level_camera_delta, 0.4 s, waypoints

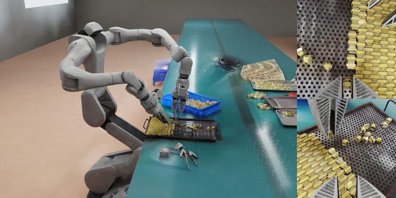R 104 739 1634, 51 78 36, 68 -11 -73, 29. L 171 752 1751, -16 98 -12, -98 -15 10, 15. Camera 815, 0 34 94, 100 0 0

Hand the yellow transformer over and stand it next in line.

R499502500500500500501 L497519496506506495494
